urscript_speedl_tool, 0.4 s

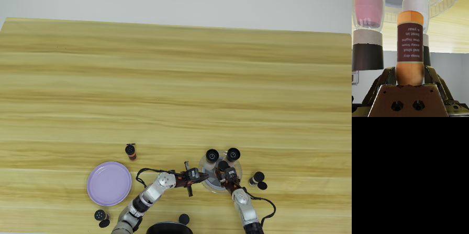R 206 1070 296, -30 43 85, -95 -1 -33, 37. L 129 979 238, 92 34 20, -21 1 98, 0. Camera 1218, 2 90 44, 100 -2 0

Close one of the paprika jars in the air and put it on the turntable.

speedl(in_tool([0.041, -0.027, 0.040, 0.13, 0.01, 0.06]), a=5) # right
rq_move(255) # right
speedl(in_tool([0.000, 0.000, 0.000, 0.00, 0.00, 0.00]), a=5) # left
rq_move(255) # left
